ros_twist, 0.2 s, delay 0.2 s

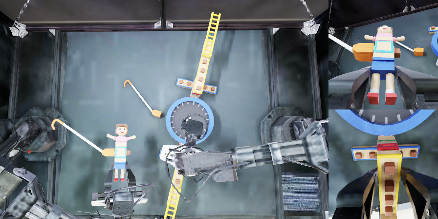R -73 -64 115, 0 0 -100, -24 -97 0, 31. L -94 132 190, 89 11 -43, 0 -97 -25, 30. Camera 0 -7 853, 11 1 -99, 0 -100 -1

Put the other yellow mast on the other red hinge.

right_twist: {linear: {x: 0.002, y: -0.003, z: -0.010}, angular: {x: -0.01, y: -0.01, z: -0.03}}
right_gripper: {position: 0.000}
left_twist: {linear: {x: 0.000, y: 0.000, z: 0.000}, angular: {x: 0.00, y: 0.00, z: 0.00}}
left_gripper: {position: 0.000}
